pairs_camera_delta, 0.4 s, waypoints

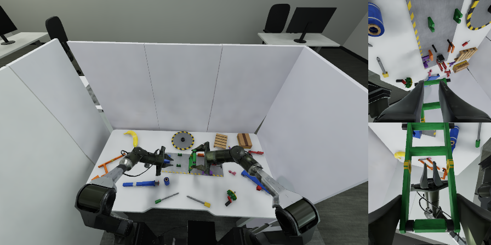R 48 181 737, -83 21 52, -7 89 -46, 74. L -75 225 835, 70 34 63, 14 -93 34, 21. Camera 944, 0 -68 -73

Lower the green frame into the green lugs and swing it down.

R: position x=+0 y=+0 z=+0 grip=-12 | L: position x=-106 y=-11 z=+65 rotation rx=+11.3 ry=-10.4 rz=+16.2 grip=+5
